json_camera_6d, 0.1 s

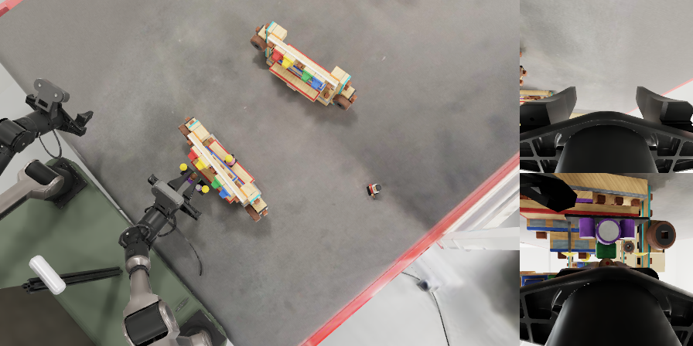R -176 13 1358, 57 -70 44, -80 -60 9, 19. L -475 -169 1321, 32 -40 86, -85 -53 7, 84. Camera 1498, 0 -14 -99
{"right": {"position": [-0.176, 0.013, 1.358], "rotation": [-0.203, 0.401, 0.893, -0.798, -0.596, 0.086], "gripper": 0.019}, "left": {"position": [-0.475, -0.169, 1.321], "rotation": [-0.423, 0.750, 0.508, -0.848, -0.525, 0.069], "gripper": 0.084}}

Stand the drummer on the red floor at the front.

{"right": {"position": [-0.174, 0.011, 1.358], "rotation": [-0.203, 0.403, 0.892, -0.796, -0.599, 0.090], "gripper": 0.015}, "left": {"position": [-0.475, -0.169, 1.321], "rotation": [-0.423, 0.750, 0.508, -0.848, -0.525, 0.070], "gripper": 0.084}}
